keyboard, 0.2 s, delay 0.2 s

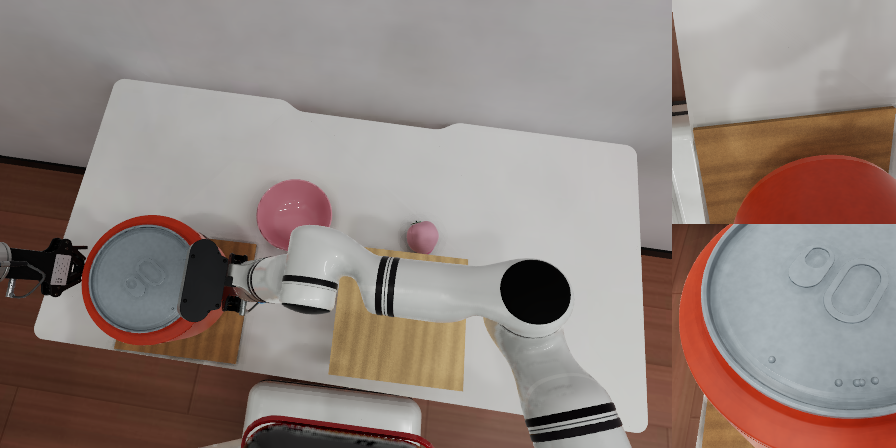R -183 759 125, -48 87 13, 10 -9 99, 0. L -406 751 146, 43 90 9, 13 -16 98, 0. Camera 829, 0 96 29, 100 0 0

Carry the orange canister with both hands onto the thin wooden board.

R> f6 w1 L> f6 w1
